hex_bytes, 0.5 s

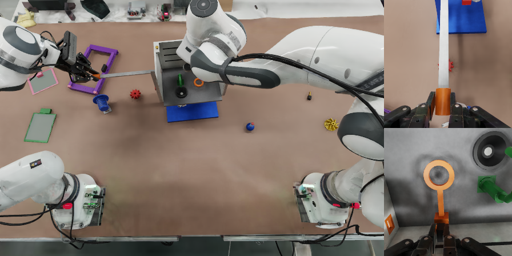R 18 691 552, -2 96 27, -100 0 -9, 12. L -421 721 504, 48 87 7, 13 1 -99, 22. Camera 935, -1 94 35, 100 1 0

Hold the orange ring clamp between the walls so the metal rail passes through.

7FE8007FC800800800FE8800800800800800800FFE
